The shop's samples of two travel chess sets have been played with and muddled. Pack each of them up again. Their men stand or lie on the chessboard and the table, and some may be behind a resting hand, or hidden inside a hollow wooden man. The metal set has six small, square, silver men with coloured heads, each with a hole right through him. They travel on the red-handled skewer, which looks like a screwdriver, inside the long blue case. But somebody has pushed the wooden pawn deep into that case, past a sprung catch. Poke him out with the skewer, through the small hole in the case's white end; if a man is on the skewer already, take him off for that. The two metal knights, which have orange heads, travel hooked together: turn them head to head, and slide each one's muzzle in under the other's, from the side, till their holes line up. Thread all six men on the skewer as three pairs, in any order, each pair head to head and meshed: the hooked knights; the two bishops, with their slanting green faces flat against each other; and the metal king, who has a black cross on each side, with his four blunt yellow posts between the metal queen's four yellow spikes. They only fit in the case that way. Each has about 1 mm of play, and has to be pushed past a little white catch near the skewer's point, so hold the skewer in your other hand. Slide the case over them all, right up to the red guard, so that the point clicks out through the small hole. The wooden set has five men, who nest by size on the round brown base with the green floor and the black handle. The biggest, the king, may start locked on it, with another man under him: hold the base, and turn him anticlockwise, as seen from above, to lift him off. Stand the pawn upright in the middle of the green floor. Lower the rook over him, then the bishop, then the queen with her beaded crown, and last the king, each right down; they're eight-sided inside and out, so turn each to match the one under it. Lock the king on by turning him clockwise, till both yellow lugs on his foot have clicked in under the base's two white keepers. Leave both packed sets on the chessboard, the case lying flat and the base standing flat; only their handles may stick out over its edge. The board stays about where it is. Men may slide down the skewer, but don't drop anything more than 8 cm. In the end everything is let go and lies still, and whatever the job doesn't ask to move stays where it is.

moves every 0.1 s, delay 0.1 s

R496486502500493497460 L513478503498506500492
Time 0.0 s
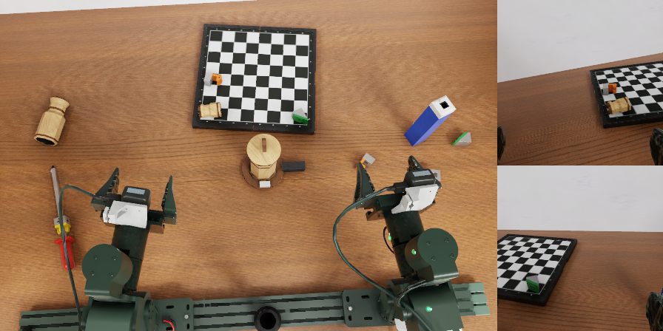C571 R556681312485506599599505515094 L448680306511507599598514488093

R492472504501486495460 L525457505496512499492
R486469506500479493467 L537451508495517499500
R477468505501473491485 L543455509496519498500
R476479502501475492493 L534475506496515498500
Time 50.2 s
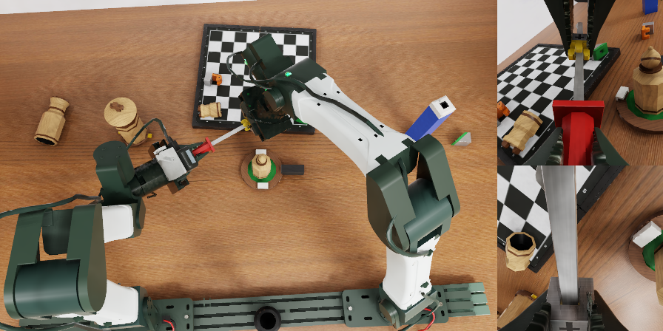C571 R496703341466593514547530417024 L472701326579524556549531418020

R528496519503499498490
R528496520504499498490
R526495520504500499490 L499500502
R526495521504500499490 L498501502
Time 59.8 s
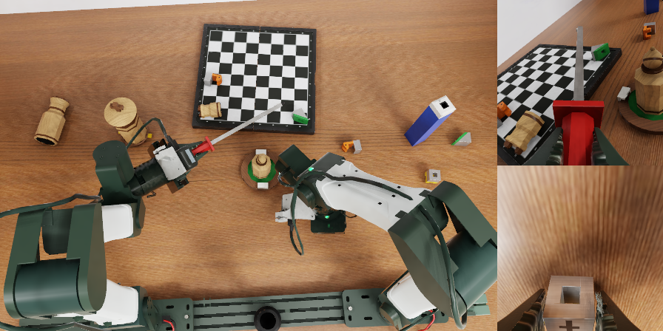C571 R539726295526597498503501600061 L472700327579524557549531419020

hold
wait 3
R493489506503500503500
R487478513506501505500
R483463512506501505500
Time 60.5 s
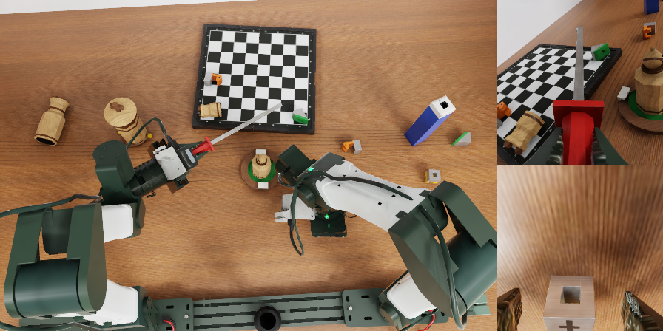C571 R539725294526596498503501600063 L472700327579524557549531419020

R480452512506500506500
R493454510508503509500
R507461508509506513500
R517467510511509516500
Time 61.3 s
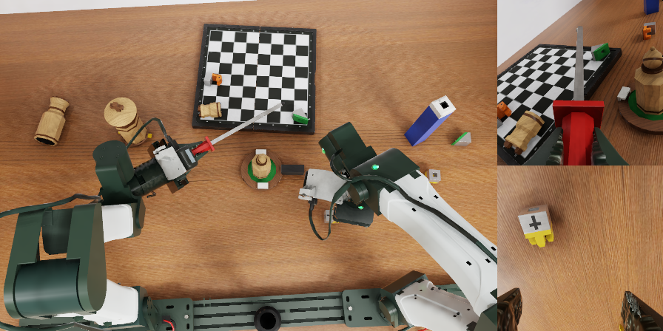C571 R547704301505598518522481596063 L472700327579524557549531419020

R519486509511504520500
R517488509510503520500
R516489509510502521500
R515491510510501521500
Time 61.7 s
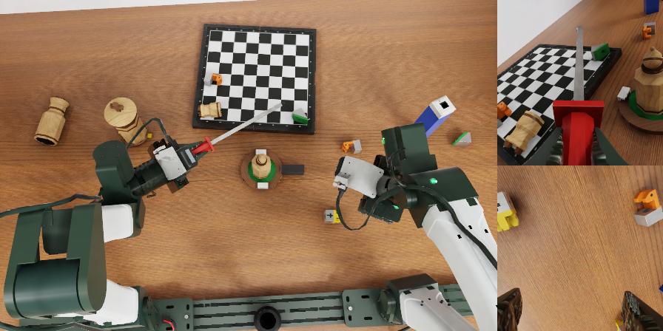C571 R557700305490594531538475589063 L472700327579524557549531419020

R513491510511501522500
R512490511512501523500
R512489511513501523500
R511487513514501523500
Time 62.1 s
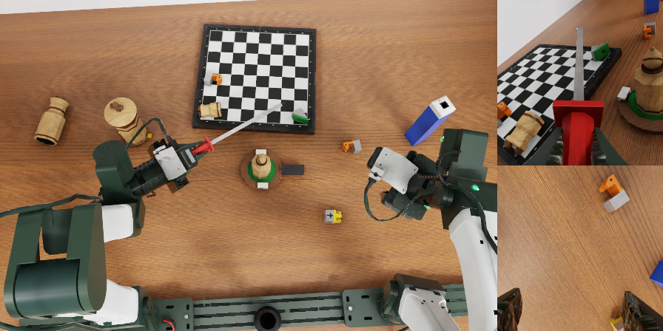C571 R566699308476587543552474581063 L472700327579524557549531419020

R511486513515501523500
R511485514516502524500
R512485514517502524500
R512484515518503524500
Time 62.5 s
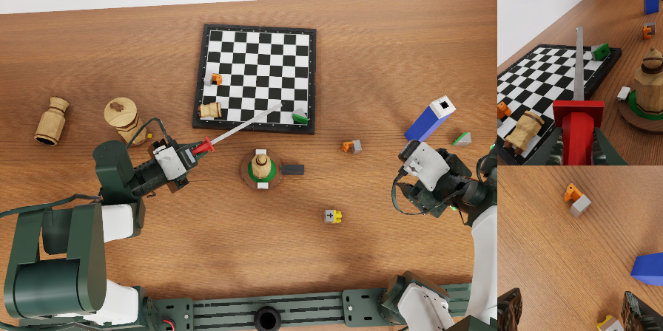C571 R574696313465574557565476572063 L472700327579524557549531419020

R513483515518503523500
R514483514518504523500
R515483514518505524500
R516483513518506524500
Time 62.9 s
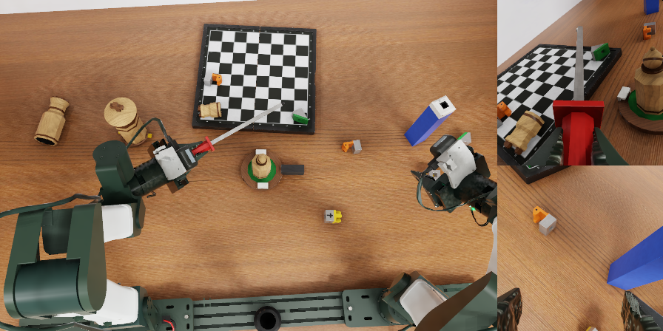C571 R582694318458556571575478562063 L472700327579524557549531419020

R516483513517506525500
R516485512516507527500
R517487510515507528500
R516490509514507531500
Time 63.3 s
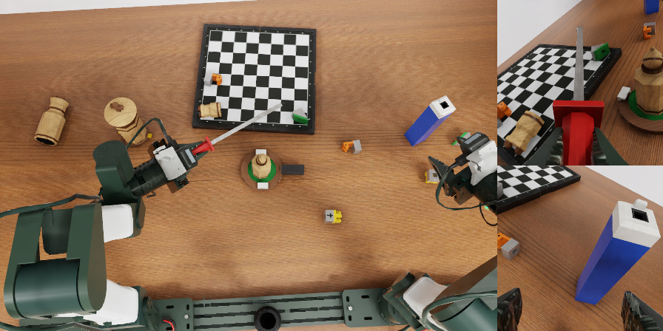C571 R591692323458534584584478550063 L472700327579524557549531419020

R514493509512506532500
R503497502504503531500
R493503502495500531500
R492503506495499523500
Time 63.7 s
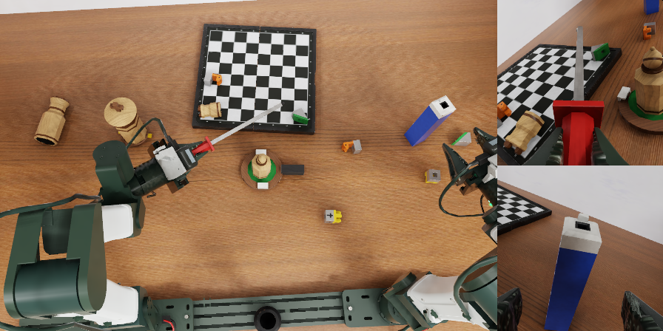C571 R596690327461514591590485541063 L472700327579524557549531419020

R494503510497499516500
R492506509497499514500
R494506508496500511500
R496506507496500510500
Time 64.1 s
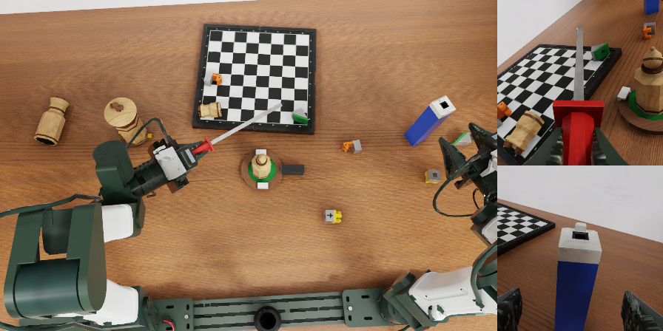C571 R594691331458510590590494542063 L472700327579524557549531419020

R498505508498501507500
R499505508498501506500
R498506507497501506500
R500504505498501504500
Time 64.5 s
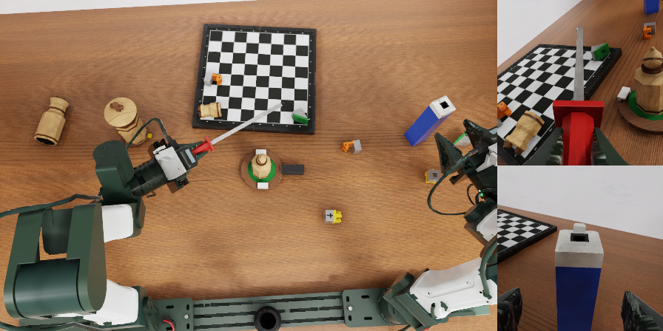C571 R593692333458509590591498542063 L472700327579524557549531419020

R501503503499501503500
R501502501
hold
hold
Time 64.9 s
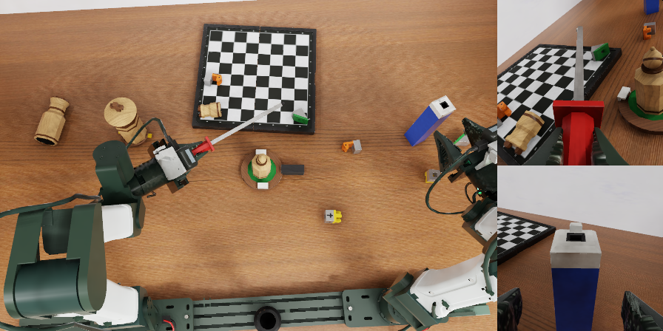C571 R593692334459508591591499541063 L472700327579524557549531419020

hold
hold
hold
hold
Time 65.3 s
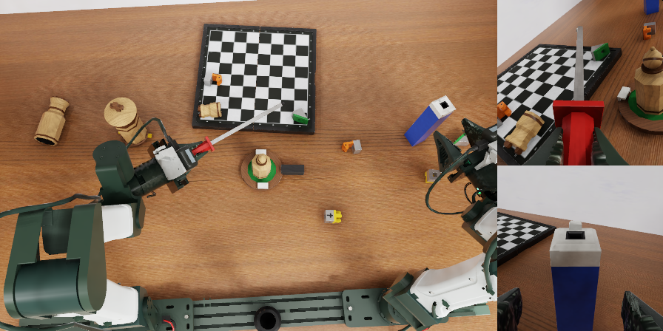C571 R593692334459509591591501541063 L472700327579524557549531419020

hold
R494503513500497500500
R489507526501495500500
R488507533501497500500
R493504533
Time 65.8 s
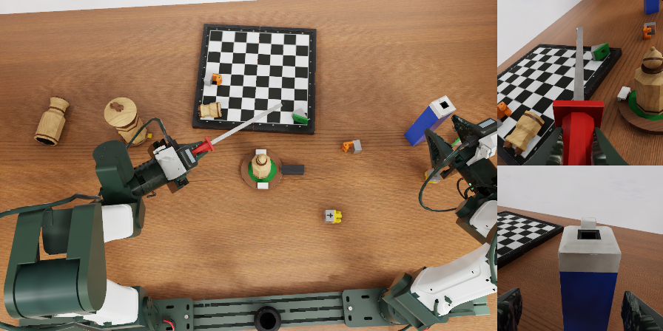C571 R588696339453508588588501547063 L472700327579524557549531419020

R500499522
R506497513
R509494508
R508494507
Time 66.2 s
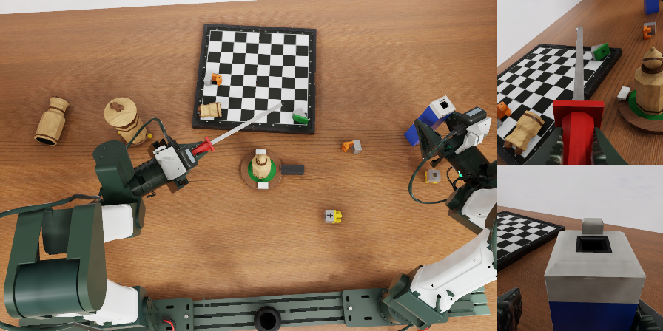C571 R586697343454509588589503546063 L472700327579524557549531419020

R507494506
R506494506
R505495504
R503497502
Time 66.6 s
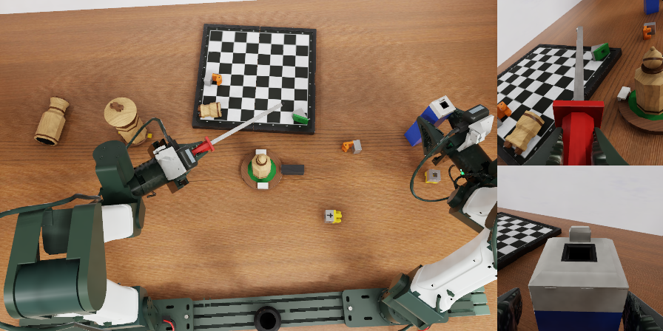C571 R587696344455508589589501545063 L472700327579524557549531419020

R502499501500500500460
R501499500500500500460
R501499500500500500460
R500500500500500500467
